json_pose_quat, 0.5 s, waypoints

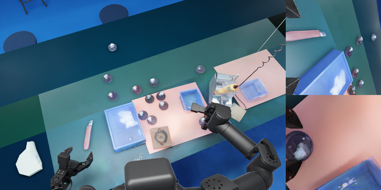R 427 -392 19, 0 0 -100, 93 -37 0, 63. L 264 324 148, 77 -24 -58, -27 -96 5, 108. Camera 54 17 1239, 43 -2 -90, -4 -100 0
{"right": {"position": [0.427, -0.392, 0.019], "rotation": [0.001, 0.827, 0.562, 0.000], "gripper": 0.063}, "left": {"position": [0.264, 0.324, 0.148], "rotation": [0.082, 0.883, -0.111, 0.449], "gripper": 0.108}}

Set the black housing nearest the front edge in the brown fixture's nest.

{"right": {"position": [0.412, -0.347, 0.059], "rotation": [-0.001, 0.759, 0.651, 0.002], "gripper": 0.022}}
